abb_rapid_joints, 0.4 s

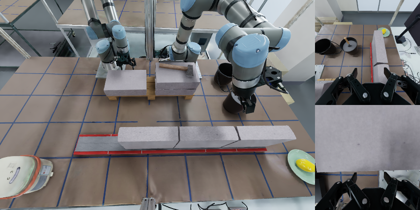R joints 110 -130 149 -109 -91 19, 143 -180 129, 0 0 -100, 2 -100 0, 89. L joints -85 -105 -73 -86 121 -84, 623 425 386, 2 51 -86, 100 0 2, 88. Camera 890 13 829, -50 5 -86, 3 100 4
T_ROB_R: MoveAbsJ [110.3,-130.5,148.6,-109.4,-90.7,18.8], vmax, fine, tool0;
T_ROB_R: g_MoveTo 88.6;
T_ROB_L: MoveAbsJ [-85.1,-105.5,-73.1,-86.3,120.8,-84.2], vmax, fine, tool0;
T_ROB_L: g_MoveTo 88.0;

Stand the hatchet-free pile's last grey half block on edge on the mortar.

T_ROB_R: MoveAbsJ [107.8,-124.8,147.0,-113.3,-90.6,16.2], vmax, fine, tool0;
T_ROB_L: g_MoveTo 88.6;
